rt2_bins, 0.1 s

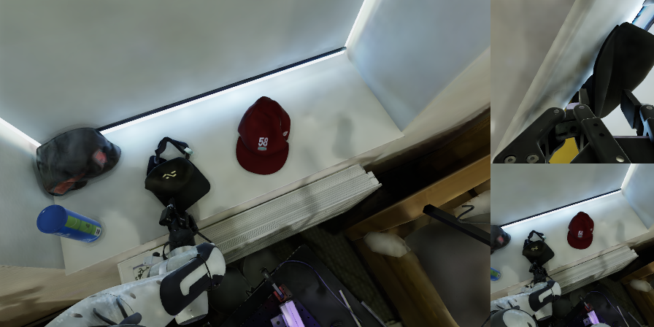R 541 -53 41, 87 -39 -31, 46 37 81, 38. Camera 224 -66 900, 30 -26 -92, -66 -75 0

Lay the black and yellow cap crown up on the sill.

0 128 128 128 128 128 128 145
